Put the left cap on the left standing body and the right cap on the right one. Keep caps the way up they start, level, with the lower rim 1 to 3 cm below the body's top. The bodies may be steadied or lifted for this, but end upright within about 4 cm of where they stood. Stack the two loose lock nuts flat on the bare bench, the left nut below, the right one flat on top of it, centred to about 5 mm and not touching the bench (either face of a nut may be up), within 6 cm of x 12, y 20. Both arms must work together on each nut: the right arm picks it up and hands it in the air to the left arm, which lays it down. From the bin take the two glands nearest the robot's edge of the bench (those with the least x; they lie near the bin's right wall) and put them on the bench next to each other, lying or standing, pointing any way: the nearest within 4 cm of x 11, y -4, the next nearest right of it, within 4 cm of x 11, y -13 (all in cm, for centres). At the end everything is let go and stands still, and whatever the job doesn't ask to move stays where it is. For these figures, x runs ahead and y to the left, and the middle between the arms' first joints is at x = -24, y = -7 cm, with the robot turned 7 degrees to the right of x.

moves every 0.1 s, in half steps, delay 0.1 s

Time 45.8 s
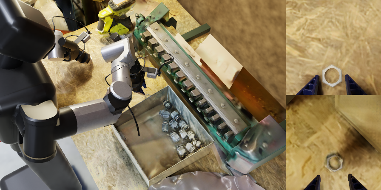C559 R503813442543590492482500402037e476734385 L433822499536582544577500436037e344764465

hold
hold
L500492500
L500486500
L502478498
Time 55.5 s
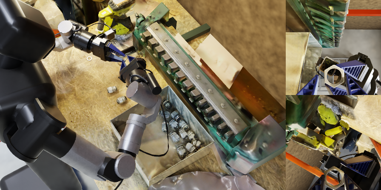C559 R482772460478543588425550457026e478752335 L482771459591502458502400501032e361770461

L500500500500500500486
L500500500500500500486
L500500500500500500486
R500500502500500500514
R500500502500500500512
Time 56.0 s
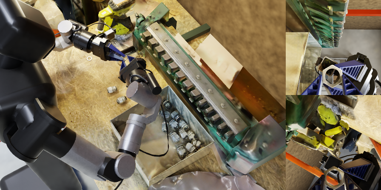C559 R482772460478543588425550457027e478752335 L482771459591502458502400501028e361770461

R500500500500500500508
hold
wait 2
R507502489 L493500511
R512502479 L486500524
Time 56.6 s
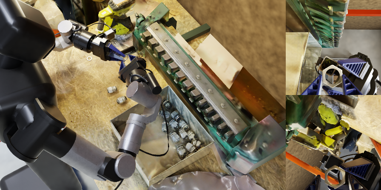C559 R482771459478543588425550457036e478752335 L482771459591502458502400501028e360770462

R515506470495496490500 L470516537509496507490
R509508471492490481500 L454532541515496512490
R504502483494490485500 L465524528511496509490
R501504488494490485500 L466530522515496512490
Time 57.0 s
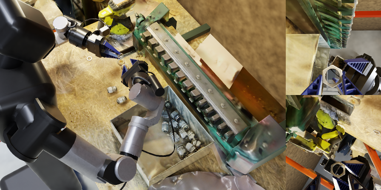C559 R484772454478547585431554452036e479750332 L476775466591509460508400495028e356768464

R498508486492486479500 L458540521522496518490
R501504488492488481500 L462534518518496516490
R499504490492488481500 L462534518518496514490
R498508486489484475500 L454542523524496518490
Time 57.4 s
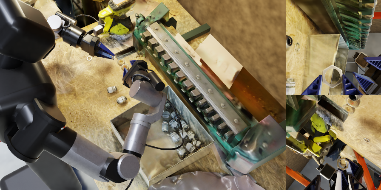C559 R484774452477554581442559444036e482746333 L468782469590524464519403483028e348765466

R497504490492488481500 L462534520518496516490
R499504488492488479500 L464530518520496516490
R498510482489482473500 L456540525526494521490
R498508482489480469500 L450540526529494523490
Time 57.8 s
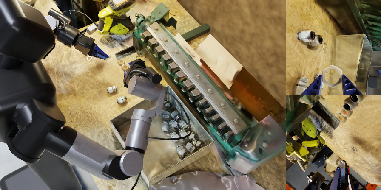C559 R484775449479563575458563435036e485742334 L460790474587541473532411468027e341761468

R498508482487482469500 L454536523529494523490
R498508482487480469500 L458532525529496523490
R498506482487480469500 L460528522529496523490
R498508482487482469500e509486513 L462526522529494525490e491498493
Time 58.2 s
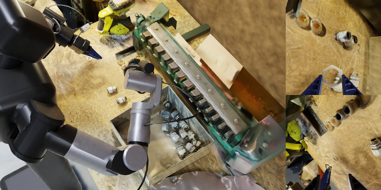C559 R484777446485574566481563425036e489737336 L451798481579560488549427453027e335757469

R498508482489480469500e507488513 L464526520529496525490e497504490
R496506484489480471500 L468522522528496521490
R498508482487480469500 L466522522529496523490
R498508482487480469500 L466522520527496523490
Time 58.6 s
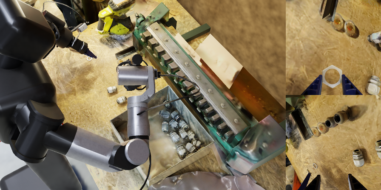C559 R484779442493582557505558419036e491734338 L442804487567574506563449441027e334757468

R498508482489480469500 L470520521529496523490
R500506482489482469500 L472522519529494523490
R498506482489482473500 L475522513524496519490
R499504488492488483500 L486514504513498513490
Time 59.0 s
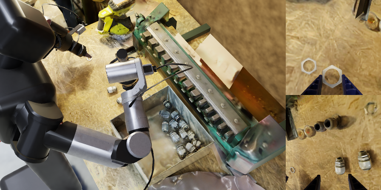C559 R483781438504586550527547416036e492731341 L435809492552581526572474436027e336759467

R501504490492490485500 L488514503511498511490
R501504492492490485500 L490516505515498510490
R497502494495490487500 L490518501513498511490
R497502494497492488500 L492514499509498509490
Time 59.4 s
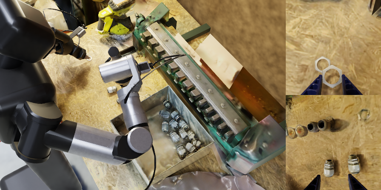C559 R484782436510588546538539416036e493729343 L432812494544582536575488435027e338761465

R499502494497494490500 L494510501507498507490
R499502494497496492500 L496510500505500506490
R500502496497496492500 L496510500505500506490
R500502496497496492500 L494510503507498505490
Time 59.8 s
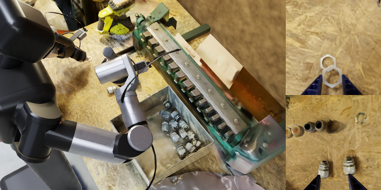C559 R484782435514588545543535417036e493728344 L431815495539582541576495436027e340762464

R500500496497494492500 L496510500507498505490
R500500496497496494500 L496508498
Re496508504
Re496508504
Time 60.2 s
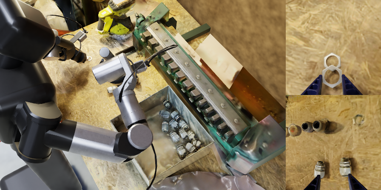C559 R484782434517588544547532417036e494728345 L430816495537582544577500436027e341763464

hold
hold
hold
L507504507
L514510517
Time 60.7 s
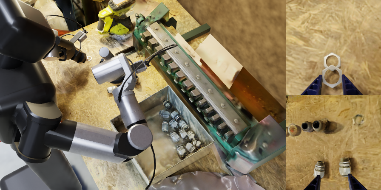C559 R483783434517588544547532418036e493729345 L430816495536582544577500436027e341763464

L518512520
L516514520
L509514513
L505514506
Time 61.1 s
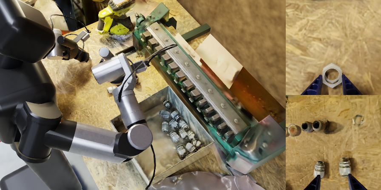C559 R484782434517588544547532418036e493729345 L432819498536582544577500436027e344764465

L502508502
hold
L502500500502502500514
L502500500502502500510
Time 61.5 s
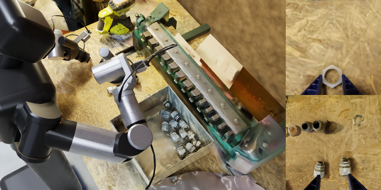C559 R484782434517588544547532418036e493729345 L433821499537582544577500436029e344764465

L500500498500500500507
hold
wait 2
L500488500
L498476500
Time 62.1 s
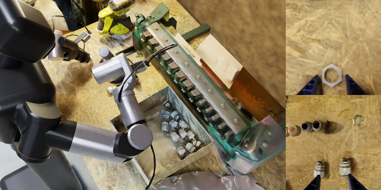C559 R483782434517588544547532418036e493729345 L433820499537582544577500436037e344764465

L493454493
L489436487
L493446487
L495464492
